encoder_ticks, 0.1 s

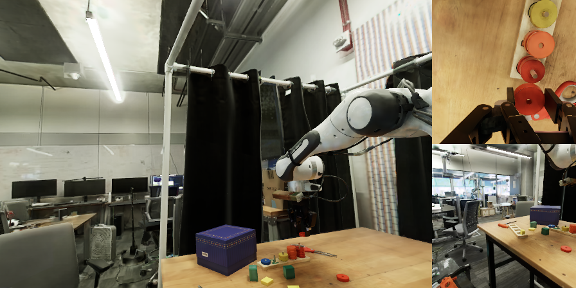R joints -18 27 2 -90 -2 119 72, 664 -187 109, 2 1 -100, 100 5 2, 36. Camera -44 499 369, 91 -40 14, -40 -92 -5
1848,2359,2074,1020,2028,3400,2866,36

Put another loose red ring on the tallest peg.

1862,2386,2063,1069,2032,3363,2952,0
